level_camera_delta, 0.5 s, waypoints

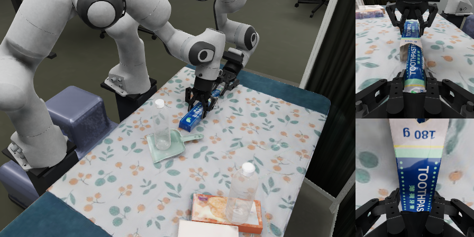R 78 778 905, -19 94 -28, 83 0 -56, 51. L 181 786 1067, -54 45 -71, -81 -3 59, 32. Camera 806, 0 67 74, 100 0 0

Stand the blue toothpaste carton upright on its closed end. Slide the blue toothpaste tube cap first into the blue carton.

R500500500500500500499 L489497475498497497483
